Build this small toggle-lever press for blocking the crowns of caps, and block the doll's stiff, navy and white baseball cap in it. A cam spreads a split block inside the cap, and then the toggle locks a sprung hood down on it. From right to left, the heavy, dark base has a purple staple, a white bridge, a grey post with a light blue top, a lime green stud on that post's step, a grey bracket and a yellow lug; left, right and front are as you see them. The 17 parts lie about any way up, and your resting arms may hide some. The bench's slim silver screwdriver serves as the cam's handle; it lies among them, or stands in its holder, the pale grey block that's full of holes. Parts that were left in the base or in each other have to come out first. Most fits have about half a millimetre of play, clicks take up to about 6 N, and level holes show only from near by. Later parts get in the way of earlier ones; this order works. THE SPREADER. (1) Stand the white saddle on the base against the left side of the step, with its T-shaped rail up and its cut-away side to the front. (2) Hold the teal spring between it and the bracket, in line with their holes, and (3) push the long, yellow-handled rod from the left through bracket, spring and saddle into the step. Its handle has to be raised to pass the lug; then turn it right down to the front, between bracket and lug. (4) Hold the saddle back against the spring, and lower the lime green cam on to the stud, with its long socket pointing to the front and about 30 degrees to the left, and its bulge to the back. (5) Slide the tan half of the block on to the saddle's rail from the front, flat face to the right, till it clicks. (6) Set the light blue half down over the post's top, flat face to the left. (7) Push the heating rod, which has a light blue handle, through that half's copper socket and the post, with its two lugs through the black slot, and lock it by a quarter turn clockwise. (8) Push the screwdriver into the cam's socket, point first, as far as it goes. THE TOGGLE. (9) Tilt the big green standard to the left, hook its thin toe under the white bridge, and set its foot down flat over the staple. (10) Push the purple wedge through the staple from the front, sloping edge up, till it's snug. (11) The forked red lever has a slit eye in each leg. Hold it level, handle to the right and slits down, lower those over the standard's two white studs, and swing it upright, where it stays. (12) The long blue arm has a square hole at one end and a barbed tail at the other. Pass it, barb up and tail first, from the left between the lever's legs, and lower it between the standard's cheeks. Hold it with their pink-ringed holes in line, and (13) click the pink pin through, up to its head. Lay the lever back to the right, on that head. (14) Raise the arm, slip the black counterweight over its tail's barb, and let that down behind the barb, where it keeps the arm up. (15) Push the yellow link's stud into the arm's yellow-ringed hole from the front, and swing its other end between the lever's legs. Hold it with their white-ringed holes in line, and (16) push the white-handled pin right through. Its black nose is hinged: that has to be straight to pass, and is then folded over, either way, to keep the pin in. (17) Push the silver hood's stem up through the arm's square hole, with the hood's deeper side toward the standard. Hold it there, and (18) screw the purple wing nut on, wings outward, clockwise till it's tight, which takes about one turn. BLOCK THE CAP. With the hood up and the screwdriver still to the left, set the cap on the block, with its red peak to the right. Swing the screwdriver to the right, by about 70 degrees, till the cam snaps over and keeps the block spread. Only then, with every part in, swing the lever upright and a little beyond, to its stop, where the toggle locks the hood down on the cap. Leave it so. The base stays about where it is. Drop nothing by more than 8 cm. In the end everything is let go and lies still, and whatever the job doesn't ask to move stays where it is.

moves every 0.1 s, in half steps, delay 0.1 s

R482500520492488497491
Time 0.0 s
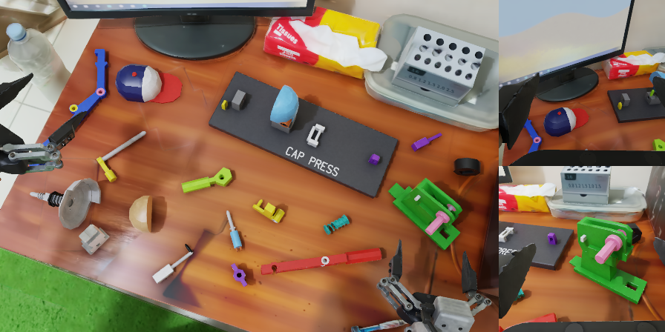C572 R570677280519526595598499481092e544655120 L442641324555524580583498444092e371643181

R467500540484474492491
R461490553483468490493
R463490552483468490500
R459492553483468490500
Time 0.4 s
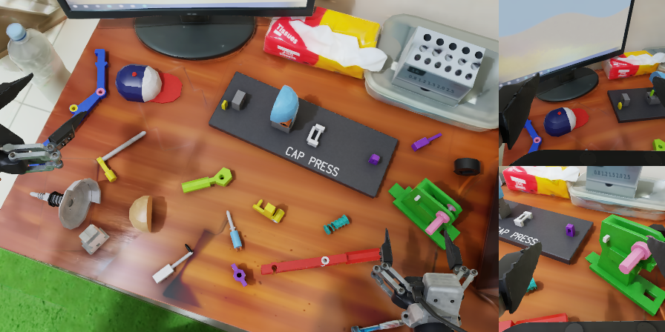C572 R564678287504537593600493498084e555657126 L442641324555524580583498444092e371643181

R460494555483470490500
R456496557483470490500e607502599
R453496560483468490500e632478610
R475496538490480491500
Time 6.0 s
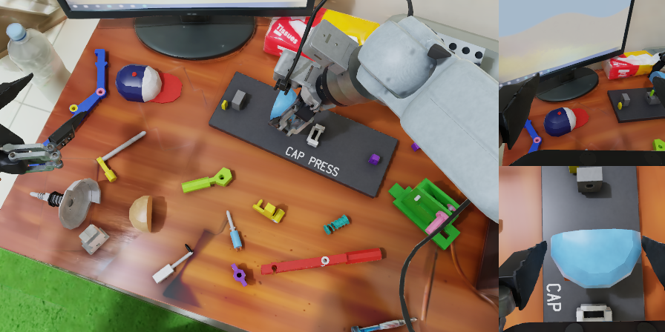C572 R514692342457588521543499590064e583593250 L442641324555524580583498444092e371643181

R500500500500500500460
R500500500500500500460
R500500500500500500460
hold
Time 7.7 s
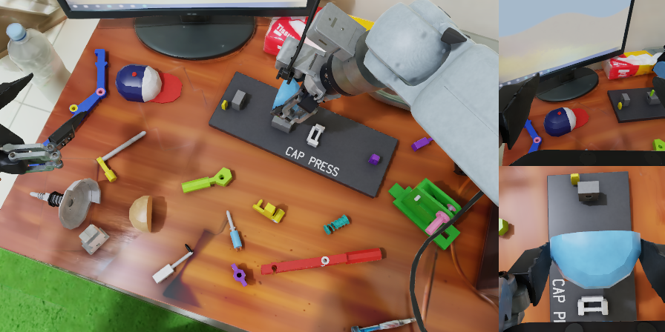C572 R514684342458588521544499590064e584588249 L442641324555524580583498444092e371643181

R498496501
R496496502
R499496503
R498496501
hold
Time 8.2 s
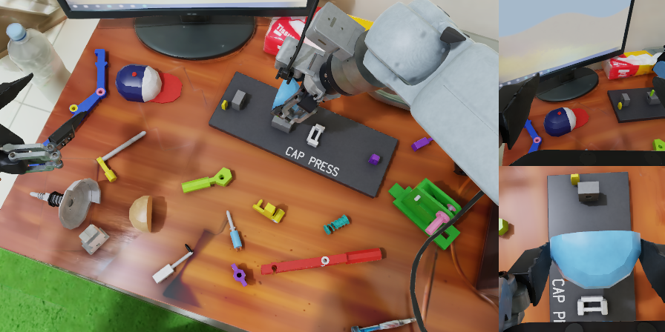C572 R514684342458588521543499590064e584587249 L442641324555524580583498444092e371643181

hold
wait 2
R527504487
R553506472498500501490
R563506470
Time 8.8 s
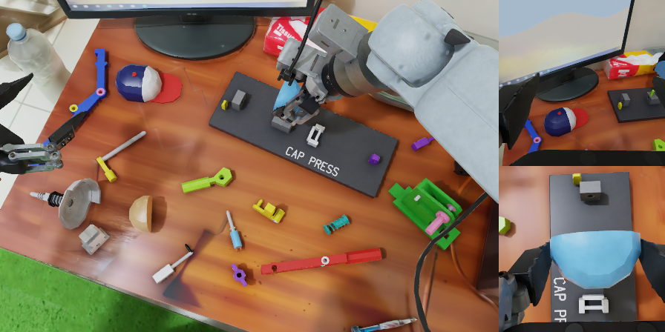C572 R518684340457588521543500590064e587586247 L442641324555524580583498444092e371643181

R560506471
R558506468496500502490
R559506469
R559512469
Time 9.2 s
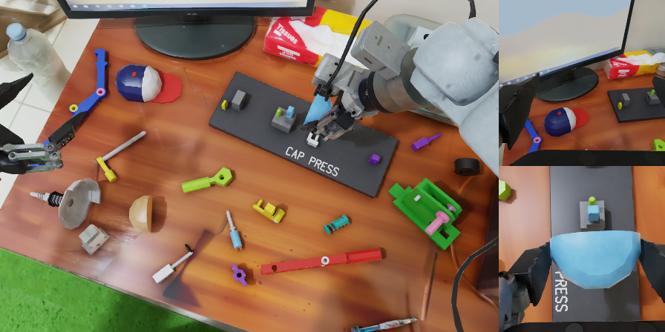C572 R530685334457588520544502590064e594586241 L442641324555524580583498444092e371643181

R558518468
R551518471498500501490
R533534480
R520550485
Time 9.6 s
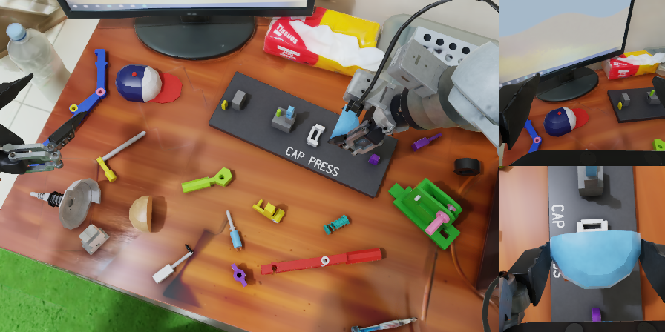C572 R539688330456588520543501590064e599586236 L442641324555524580583498444092e371643181

R516550487
R513540495
R506534500
R503536497
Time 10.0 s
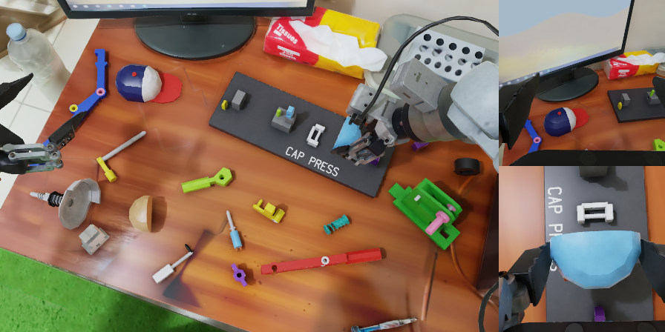C572 R541696328456588519544502590064e599590236 L442641324555524580583498444092e371643181

R501530497
R504524498
R504520498
R504514498
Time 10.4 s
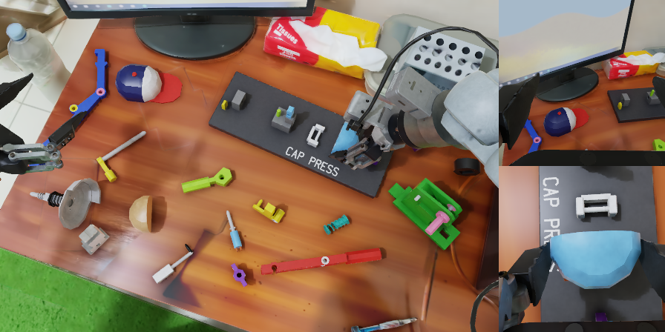C572 R541700328456588519544502590064e598592237 L442641324555524580583498444092e371643181

R501512497
R502514499
R502516499
R502516499
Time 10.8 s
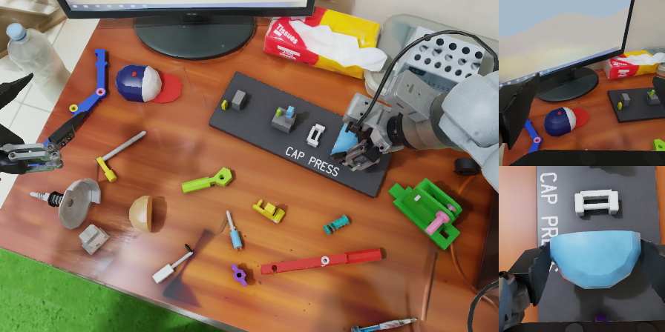C572 R541702328456588519544502590064e598593237 L442641324555524580583498444092e371643181

R502510499
R501506497
R501504497
R503504497
R503504497
R501504497
R501504497
R501504497
R502504499
R502504499
R501504497
R501504497
R501504497
R500502500498500501520
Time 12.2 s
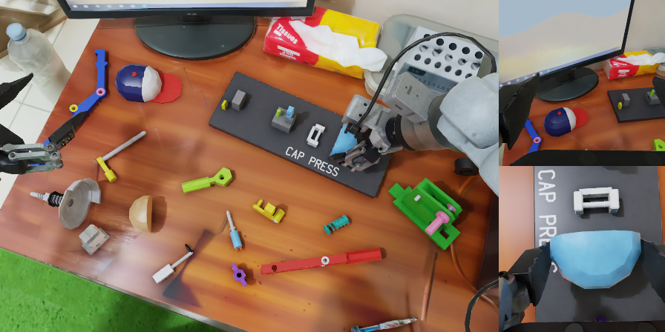C572 R540703328456588519544502590064e598594237 L442641324555524580583498444092e371643181

R500500500500500500520
R500498500500500500518
R497494503501500502508
R503484501
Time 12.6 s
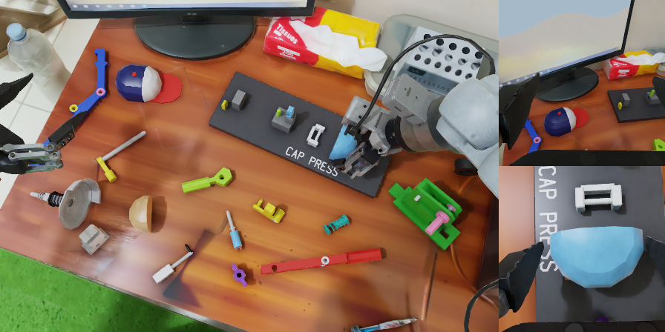C572 R541704328456588519543502590083e598594237 L442641324555524580583498444092e371643181

R509474501
R516454498
R522442495
R527434493
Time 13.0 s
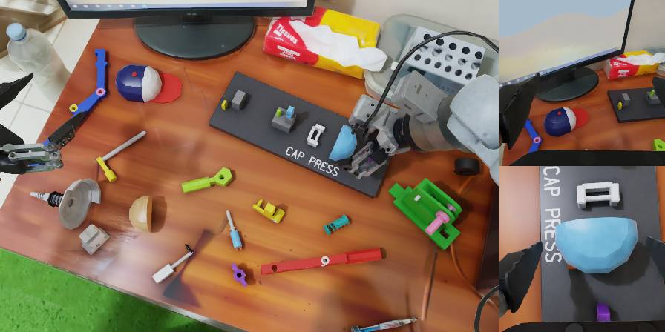C572 R544698326456588519544503590083e600591234 L442641324555524580583498444092e371643181

R529434490
R516458496
R503480501
R496494502
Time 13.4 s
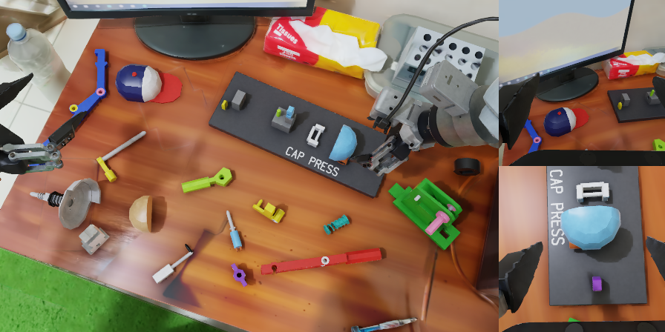C572 R548690325456588519544502590083e603586231 L442641324555524580583498444092e371643181

R499494503
R499494503
R497492503
R499494503
R499496503
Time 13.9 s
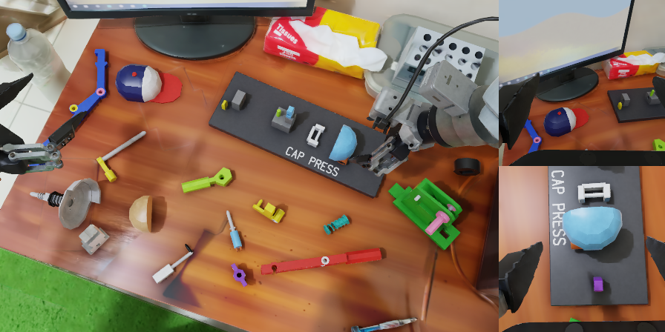C572 R548690325456588519544502590083e603586231 L442641324555524580583498444092e371643181

hold
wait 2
R509478481 L500510494500508504465
R521460461 L497520486499518509465
R532450450 L490526487499520513472e457448511
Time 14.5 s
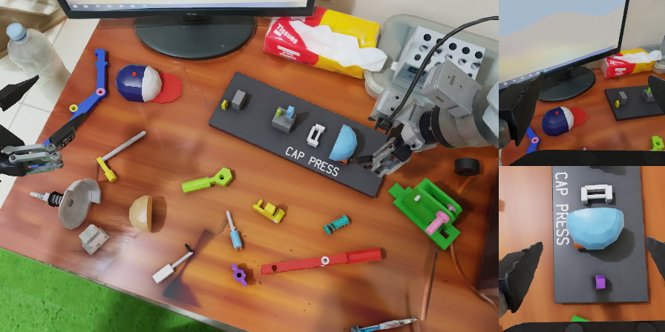C572 R548687323455587519544502590083e604585229 L442642323558525577580500440077e370641181

R518472465 L489518494499510509490e466458507
R514472466 L493516494499512507500
R520464455 L495518489497518510500
R530450451 L492522490499520513500
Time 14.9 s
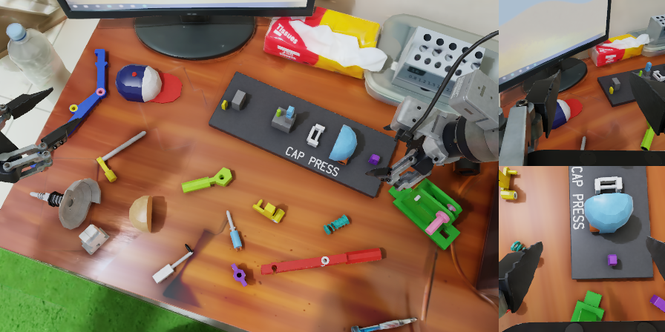C572 R553678314455587519544502590083e610580219 L441646320566530569571505430058e363633183

R517470467 L494514496499512509500
R514472466 L493516494499512507500
R520464455 L495520487497518510500
R530450451 L491524489499520513500
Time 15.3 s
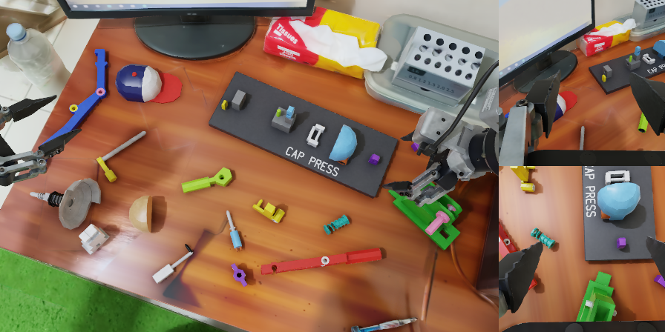C572 R557671307455587519544503590083e613576210 L441650318572535560562508422058e359629187

R516470470 L491514495499512509500
R515472468 L493516492499512507500
R521464457 L495522487499518509500
R528450452 L492526486499520513500
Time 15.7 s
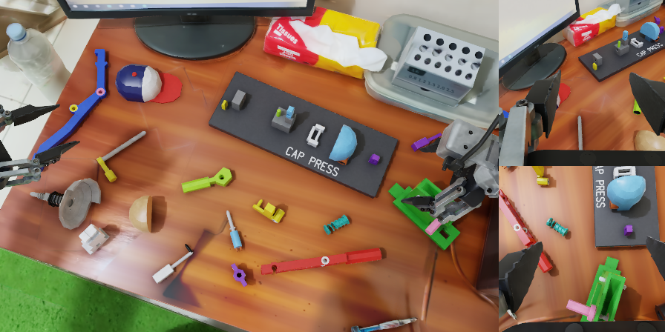C572 R560664300455587519543503590083e616574202 L440652316575539553553511416058e357625190

R516470470 L493518492499510509500
R515472468 L494516492499512507500
R521464457 L494524485499518509500
R528450452 L492528486498520512500
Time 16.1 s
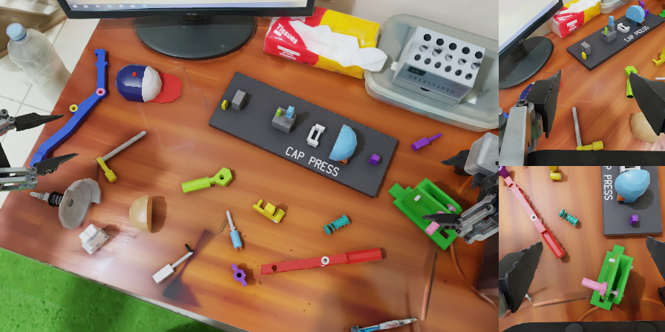C572 R564657293455587519543503590083e618572193 L440656313578545544542514411058e354622194

R516470470 L493520492499512507500
R506492489 L493524488498518512500
R501504497 L492538475498526516500
L491544473499530518500
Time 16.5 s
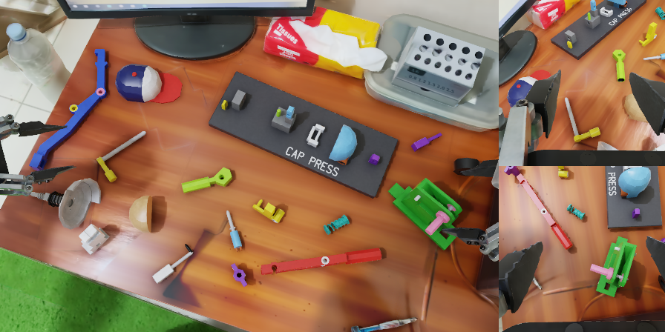C572 R567651288455587519543502590083e619572186 L439661310579551533528517406058e352617200

L489548472497532519500
L489546472497532519500
L488544475497530519500
L489544472497530519500
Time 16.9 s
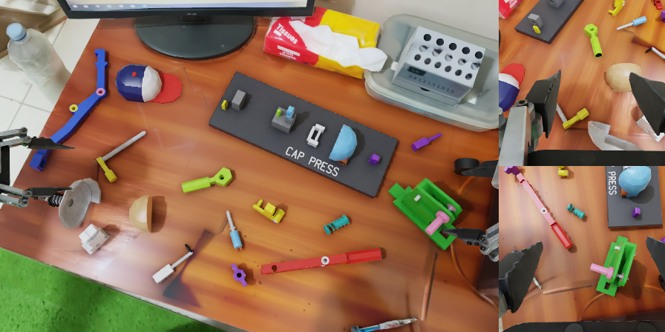C572 R567651288455587519543502590083e619572186 L437670304578561514504518402058e349611210

Re496486502 L489544472499532518500
Re496484502 L489544472496532517500
L489544472497532519500
L489542474497532519500
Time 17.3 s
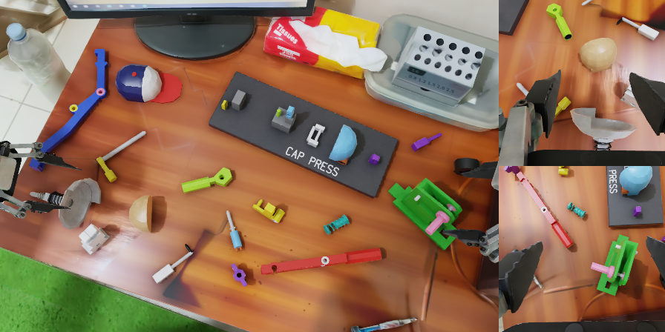C572 R567652288456588519544503590083e618570186 L435679298569572494476515404058e348603223

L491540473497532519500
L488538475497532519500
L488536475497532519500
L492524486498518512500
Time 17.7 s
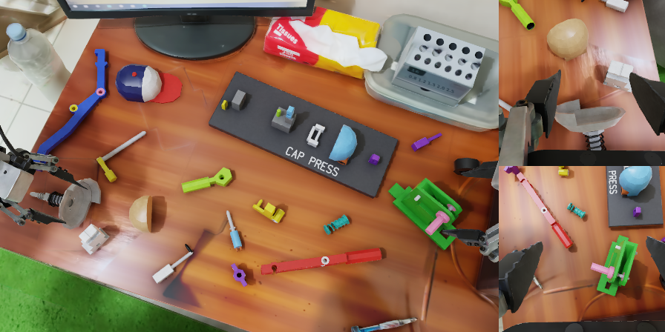C572 R567652288455587519544503590083e618570186 L433685294558579480456510411058e349595234

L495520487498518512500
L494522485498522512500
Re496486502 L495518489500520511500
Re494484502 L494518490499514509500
